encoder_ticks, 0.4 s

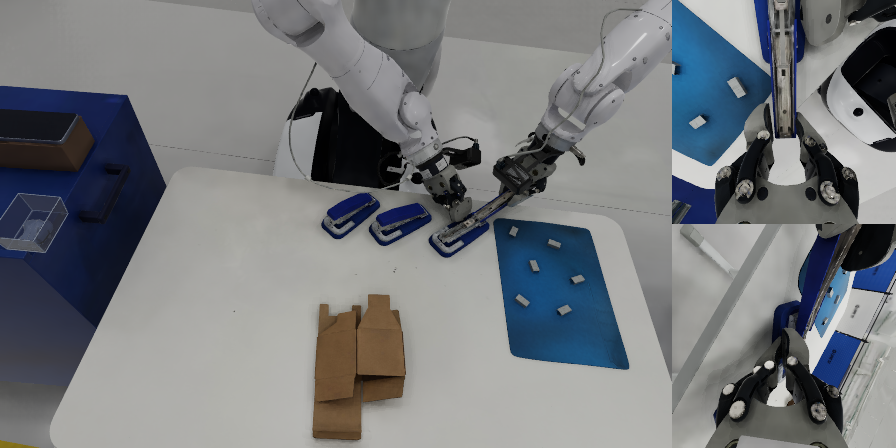R joints -8 -97 -50 -76 -75 21 34, 363 155 18, 53 59 -61, 41 45 79, 0. L joints 21 -22 10 -108 32 -2 -35, 318 254 35, 20 -27 -94, -80 -60 1, 26. Camera 926 -90 729, -59 -2 -81, -7 100 3
1961,942,1481,1188,1200,2282,2433,0,2283,1796,2163,820,2407,2023,1645,26

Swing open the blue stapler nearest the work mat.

1958,945,1475,1189,1204,2274,2437,0,2299,1783,2171,848,2421,2025,1674,18
